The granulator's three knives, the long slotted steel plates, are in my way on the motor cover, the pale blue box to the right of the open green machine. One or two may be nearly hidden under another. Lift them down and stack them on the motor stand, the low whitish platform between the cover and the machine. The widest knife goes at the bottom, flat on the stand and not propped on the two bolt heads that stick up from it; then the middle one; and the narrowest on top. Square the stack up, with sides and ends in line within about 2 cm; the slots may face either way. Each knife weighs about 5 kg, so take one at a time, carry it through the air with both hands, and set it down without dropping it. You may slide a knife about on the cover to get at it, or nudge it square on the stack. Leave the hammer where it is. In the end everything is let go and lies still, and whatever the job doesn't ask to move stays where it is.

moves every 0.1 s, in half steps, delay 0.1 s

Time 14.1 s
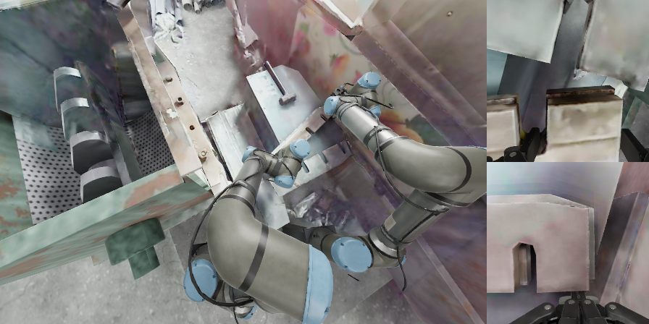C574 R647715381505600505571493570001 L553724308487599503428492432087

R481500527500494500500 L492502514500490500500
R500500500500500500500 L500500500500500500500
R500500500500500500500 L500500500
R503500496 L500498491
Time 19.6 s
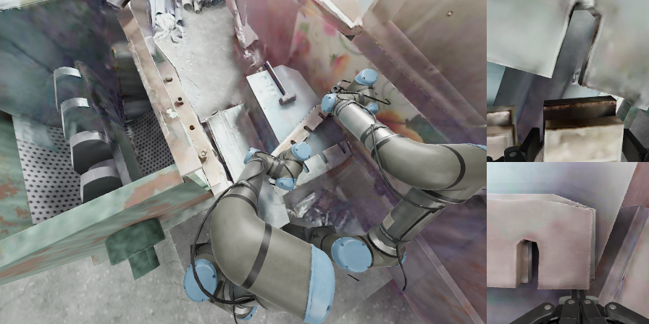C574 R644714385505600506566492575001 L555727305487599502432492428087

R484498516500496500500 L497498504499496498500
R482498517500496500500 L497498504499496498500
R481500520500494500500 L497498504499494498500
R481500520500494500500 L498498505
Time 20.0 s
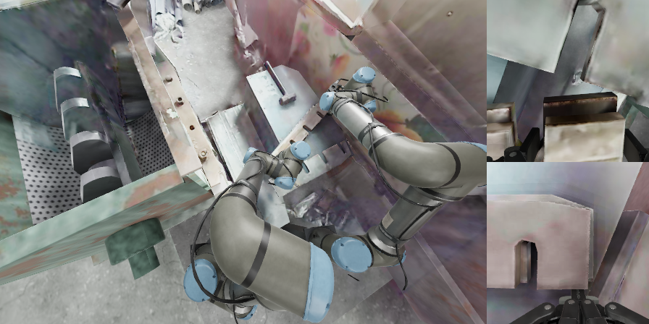C574 R642714387505600505564492576001 L555727306487599501433492426087

R481500520 L497498506500494500500
R481500520500494500500 L495498507
R481500520 L495498507500494500500
R479500521500494500500 L495498507503494501500
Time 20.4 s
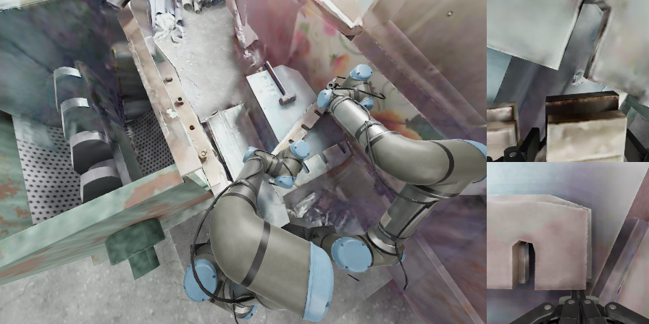C574 R639714391505600505562492578001 L555727306488599500435492424087

R478500519500496500500 L495498507502494499500
R480500518500494500500 L495498507502494499500
R480500518 L495498507500494500500
R500500500500500500500 L500500500500500500500
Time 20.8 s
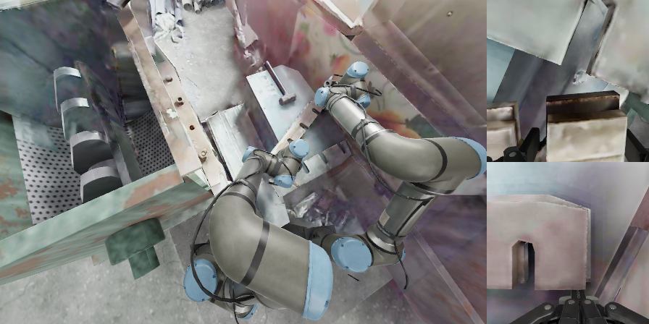C574 R636714394505600505559492580001 L554727307488599500437493423087

R500500500500500500500 L500500500
R504500495 L500502496
R498496505
hold
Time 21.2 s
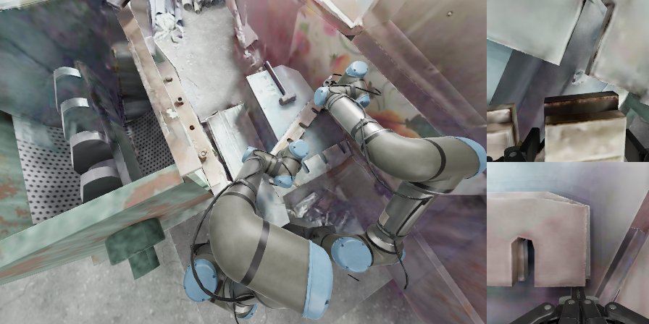C574 R636714394505600506559492581001 L554727306488599500437492423087

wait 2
R498502501
R495502503 L501498497
R492500507500498500500 L500498496
R493500508500496500500 L499500494
R490500510 L497500495
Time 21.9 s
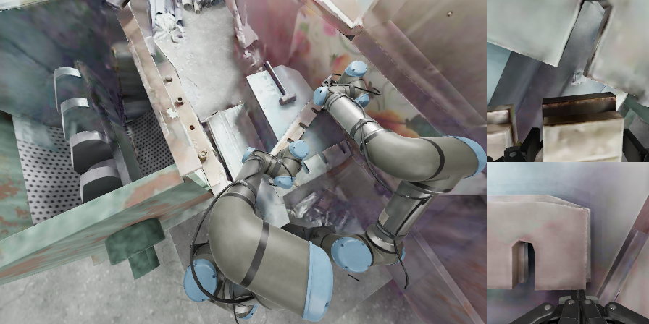C574 R635714395505600505558493581001 L554727306488599500437493423087

R486500512500494500500 L496500493
R485498513 L497500495
R486498512500494500500
R488498511
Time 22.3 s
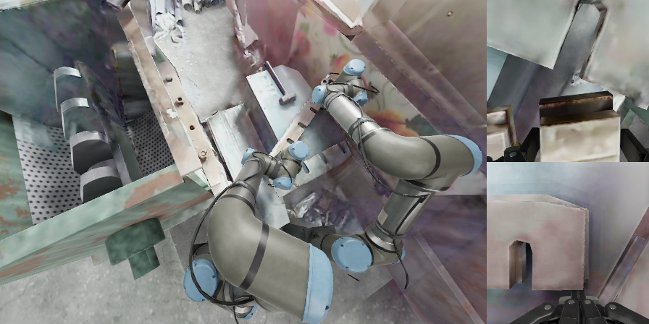C574 R633714397505600505556493583001 L554727305488599500437493423087

R487500510500496500500
R491500508
R493500504
R495498503
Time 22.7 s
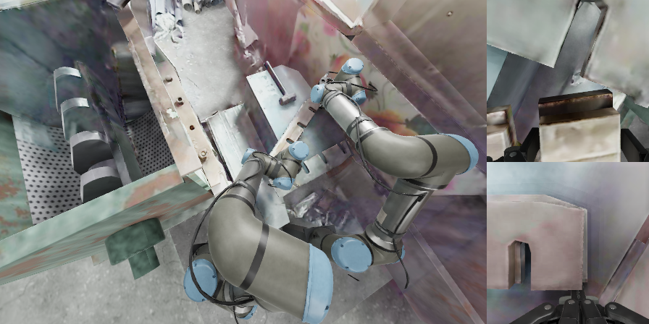C574 R632714398505600505554493584001 L554727305488599500437493423087

R497498502
R497498502
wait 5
R499488503 L501488502
R502474503 L503476501
R505456504 L506458503
R507444505 L510448506
R511426499 L512428505
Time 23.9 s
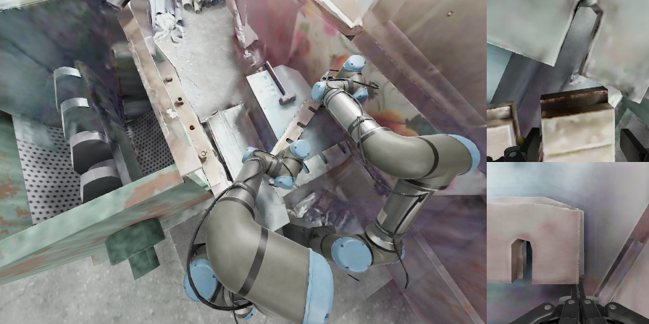C574 R632710398505600505554493584001 L554723305488599500437492423087

R514414492 L515412503
R515400457500506500500 L518396495503504498500
R516400427497512499500 L521392488504508495500
R514416387496518500500 L519410476506512494500
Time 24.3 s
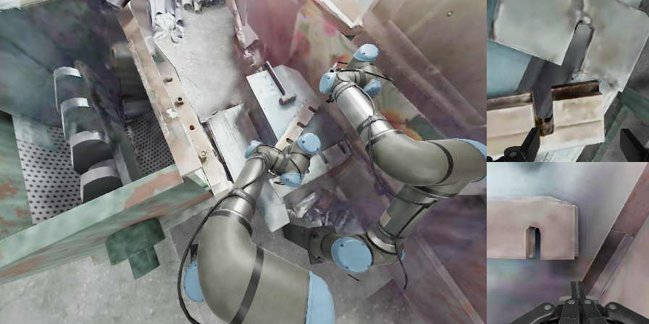C574 R634695394505600505556493583001 L556707304488599501436493423087

R513436371495520498500 L519428473506514494500
R510460354496522500500 L515458466506514494500
R507470354497522499500 L513470465504516495500
R507486352500522500500 L512486464504516495500
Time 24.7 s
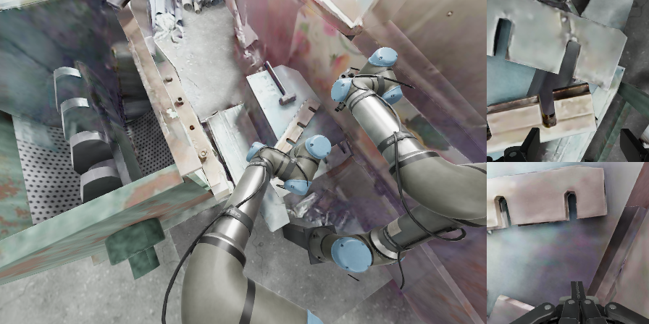C574 R636685371506600500565496575001 L559696299491600505430497429087

R505492353502520499500 L513492465504516495500
R507504352502520499500 L513502465504516495500
R507510352503520501500 L510508465504516495500
R508520355504522500500 L510518465504516495500
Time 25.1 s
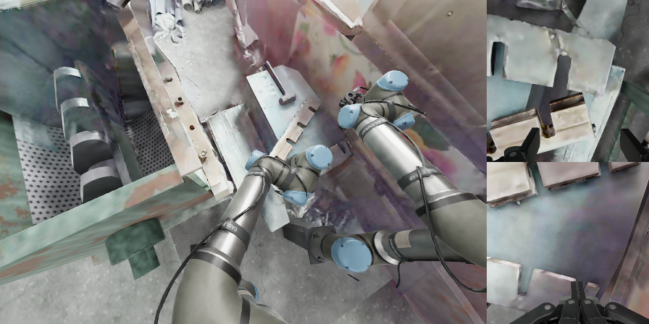C574 R637684344506600500575495566001 L561695293494600508423501436087

R508526355507522501500 L510524465504516495500
R514540361508522502500 L510536465504516495500
R520550363508522502500 L510544465504516495500
R527568384508520502500 L507564468504514495500
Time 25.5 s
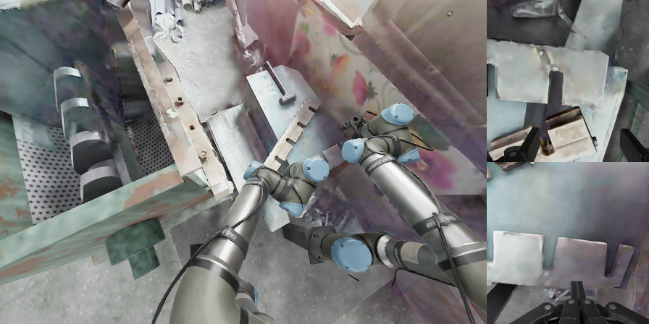C574 R639690319506600503583494556001 L562700287498599511417504444087

R531580400508518502500 L508578473503512496500
R537586443505512502500 L505586481501508497500
R535584469503506501500 L505584488
R530566500 L502566495
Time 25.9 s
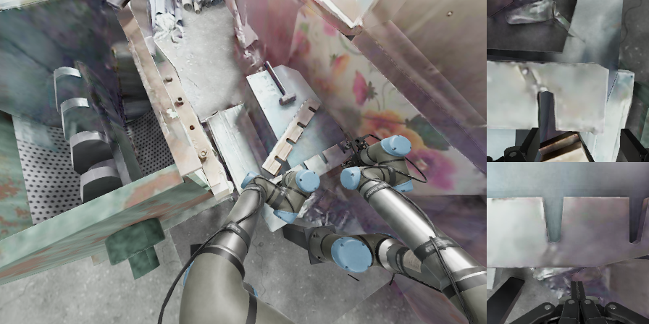C574 R645704303505600506588493547001 L563714282501599512414507449087

R523552503 L501552497
R513524507 L502526499
R505510502 L503512501
hold
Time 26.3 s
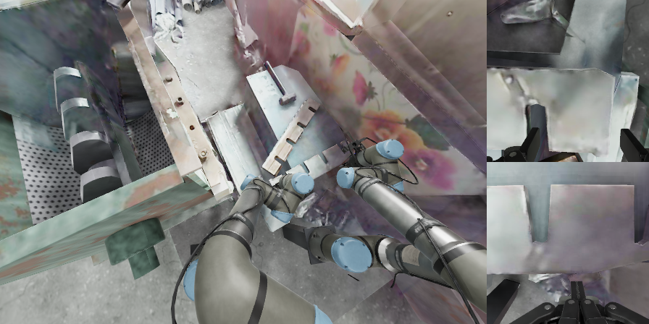C574 R648712304505600506588493547001 L563722282501599512414507450087

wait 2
R501502497 L503502501
R502504499 L502504499
R502504499 L502506499
R502506499 L502506499
R501506497 L502508499
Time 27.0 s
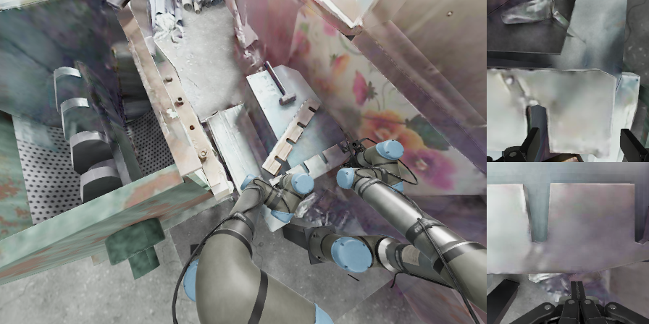C574 R648713304505600506588492547001 L563722282501599512414507450087

R502506499 L501506497
R502504499 L501506497
R502506499 L501506497
R502506499 L502506499499502498500
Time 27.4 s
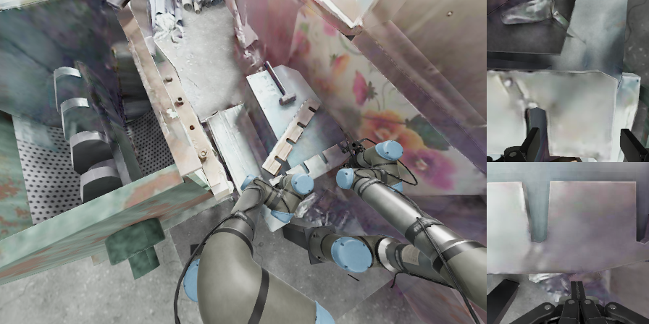C574 R648714303505600506588492547001 L563723281501599512414507450087

R503506496 L501506497
R503506498 L501506497
R501506497 L499506498
R502506499 L500506500
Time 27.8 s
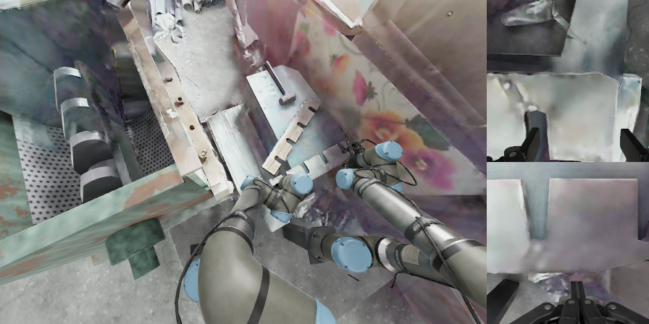C574 R649715303505600506588492547001 L564724281502599512413507451087

R501506497 L500506500
R502506499 L501508497
R502506499 L501506497
R502506499 L501506497
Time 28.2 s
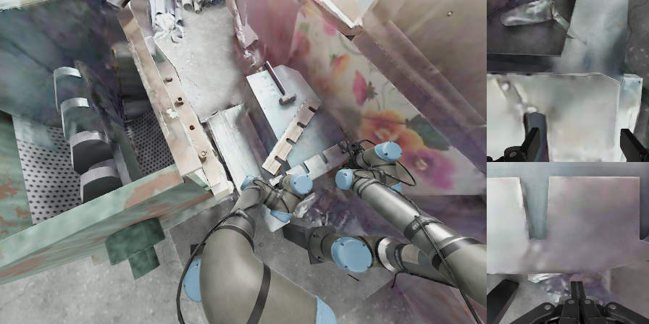C574 R649715303505600506588492547001 L564725281502599512413508451087

R502504499500502500500 L500506500
R501506497 L500506500
R502506499 L500506500
R500508500 L500506500
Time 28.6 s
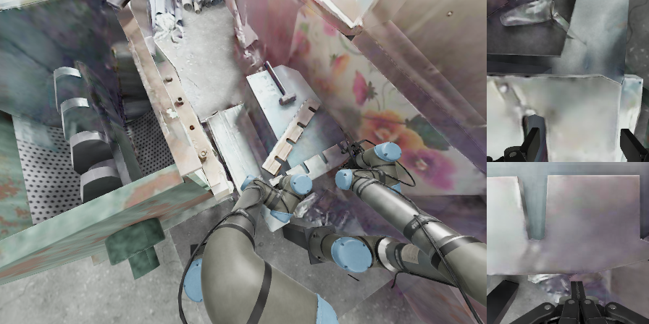C574 R649716303505600506588492546001 L564726281502599512413507451087

R500506500 L499508498
R500504500 L499506498
R500506500 L499506498
R500506500 L500504500
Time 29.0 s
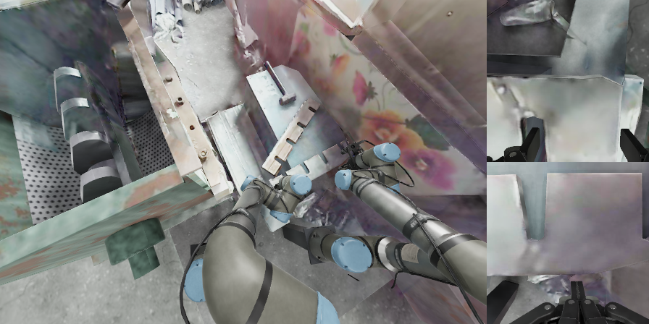C574 R649717303505600506589492546001 L564727281502599512413507451087

R500508500 L500506500
R500506500 L500506500
R500506500 L500506500
R500504500 L500506500
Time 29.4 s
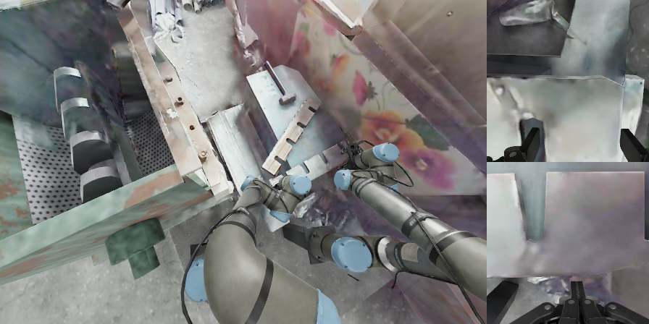C574 R649718303505600506589492546001 L564728281502599512413507451087

R500506500 L500506500
R500506500 L500506500
R502508499 L500506500
R502506499 L499504498
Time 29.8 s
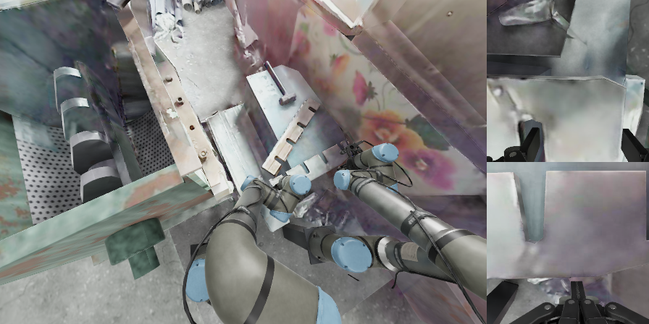C574 R649719303505600506589492546001 L564729281502599512413507450087

R502504499 L499504498
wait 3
R499502503 L498500497
R497502506 L499502494
R496502509 L498500492
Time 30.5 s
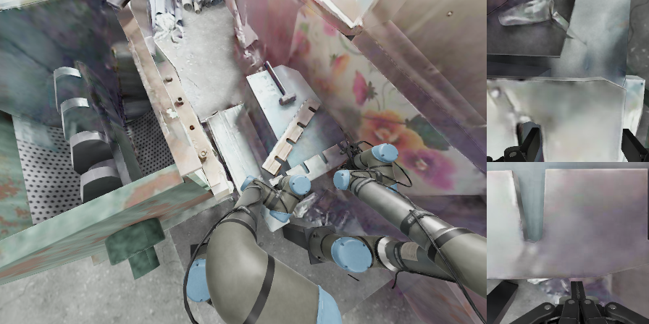C574 R649719303505600506589492546001 L564729281502599512413507450087

R494498510 L498498492
R495498512498498501500 L498498492502496499500
R493498513498496501500 L501498493502494499500
R493500516498492501500 L500500491500492500500
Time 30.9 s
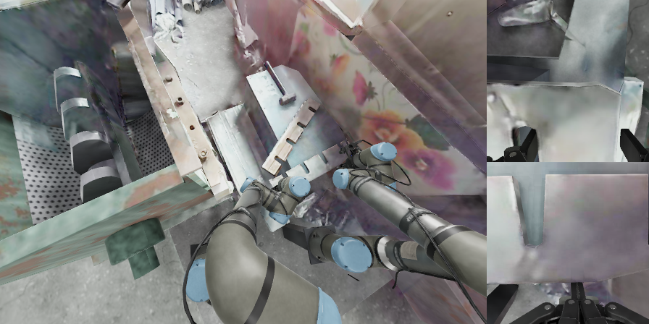C574 R648719304505600506588493546001 L564730279502599512414508449087

R489500518500492500500 L501498490500492500500
R487498521500490500500 L499498487500490500500
R485498522500488500500 L500498484500488500500
R485498522500486500500 L499498482500488500500
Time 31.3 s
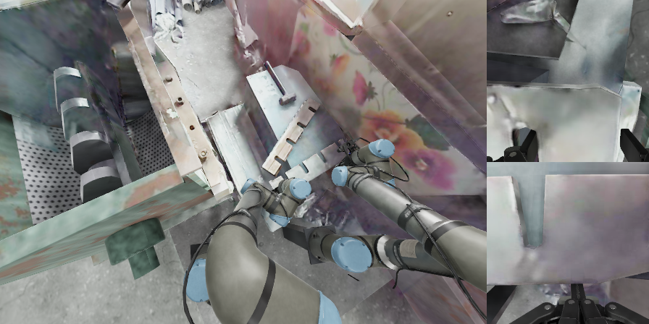C574 R647719307505600505586493551001 L564730277501599512417508445087

R483498523500486500500 L501500481499486498500
R481498524501486497500 L500500479499486498500
R481498524499486498500 L501500481499486498500
R479498523499484498500 L502498478500486500500
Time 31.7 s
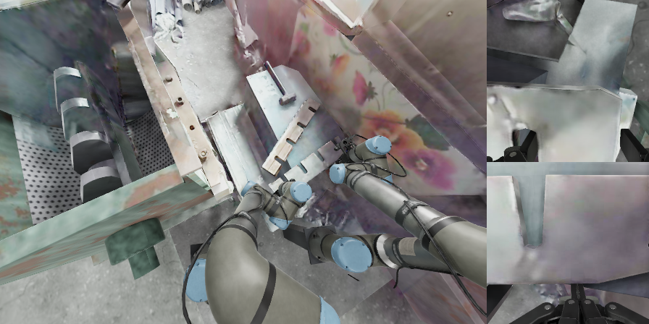C574 R644719310505600505581493558001 L564730274501599511422508438087

R479498523500484500500 L502498478500486500500
R477500520500484500500 L503500477500484500500
R479500521500486500500 L503500477499486498500
R478498522500486500500 L503500477499484498500
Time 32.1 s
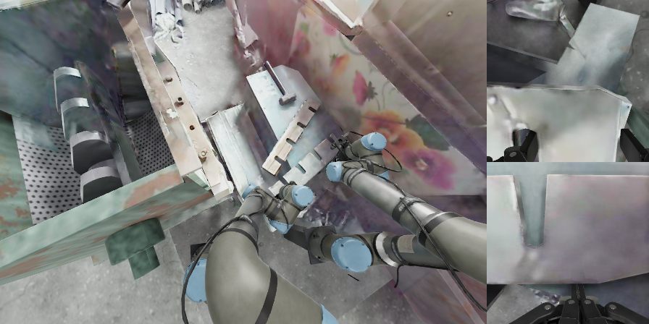C574 R640719314505600505574493566001 L565730270500599511429508430087

R477498520500486500500 L502500476497486499500
R476498518500484500500 L503500477498484501500
R476500518499484498500 L503500477500486500500
R475500516499484498500 L503500477500486500500
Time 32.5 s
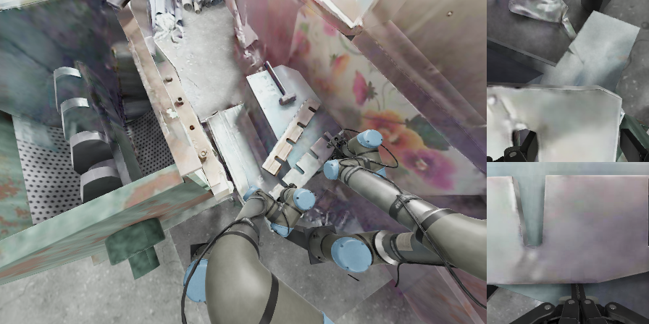C574 R637719317505600505569493572001 L565730266500599510435508424087

R475500516499486498500 L505498476499486498500
R476500514500486500500 L505498476499486498500
R474500515500486500500 L505498476499486498500
R474500515500484500500 L505500476499486498500
